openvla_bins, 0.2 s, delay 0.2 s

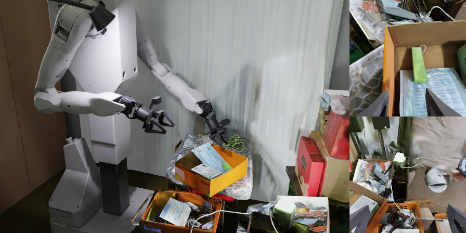R -29 48 1377, 87 46 -20, -36 30 -88, 89. L 260 145 1730, 45 86 -23, -76 22 -61, 43. Base. Camera 875, 0 -94 -34

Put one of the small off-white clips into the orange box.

128 128 128 128 128 128 252 120 121 140 124 136 132 124 128 128 128
